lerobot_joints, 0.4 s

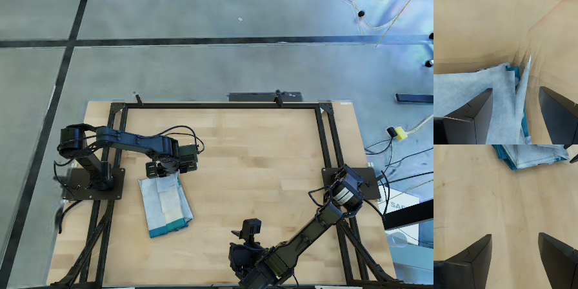R joints 43 130 103 -55 47 36, -213 -32 96, 48 55 -68, 86 -14 49, 38. L joints 10 95 52 -45 -1 -91, 40 193 34, 1 -2 -100, 19 -98 2, 38. Camera -298 38 1049, 41 -1 -91, -1 -100 1
{"right_j1.pos": 43.0, "right_j2.pos": 130.2, "right_j3.pos": 103.1, "right_j4.pos": -54.5, "right_j5.pos": 46.6, "right_j6.pos": 36.2, "right_grip.pos": 48, "left_j1.pos": 9.9, "left_j2.pos": 94.5, "left_j3.pos": 51.6, "left_j4.pos": -45.4, "left_j5.pos": -0.5, "left_j6.pos": -91.3, "left_grip.pos": 47}

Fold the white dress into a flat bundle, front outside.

{"right_j1.pos": 43.0, "right_j2.pos": 130.2, "right_j3.pos": 103.1, "right_j4.pos": -54.5, "right_j5.pos": 46.6, "right_j6.pos": 36.2, "right_grip.pos": 48, "left_j1.pos": 9.7, "left_j2.pos": 95.6, "left_j3.pos": 50.6, "left_j4.pos": -43.7, "left_j5.pos": -0.7, "left_j6.pos": -91.3, "left_grip.pos": 31}
